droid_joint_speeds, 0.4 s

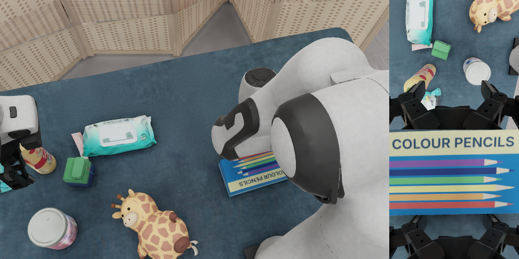R joints 9 7 -11 -162 0 159 132, 320 -268 23, -16 -1 -99, -2 100 -1, 85. L joints 1 -40 -1 -153 -1 111 45, 329 252 310, -1 0 -100, -100 -2 1, 85. Camera 15 -20 1012, 38 -10 -92, -26 -97 0

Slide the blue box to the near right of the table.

[0.01, -0.06, -0.02, -0.09, -0.05, 0.03, 0.11, 0.00, 0.00, 0.00, 0.00, 0.00, 0.00, 0.00, 0.00, 0.00]
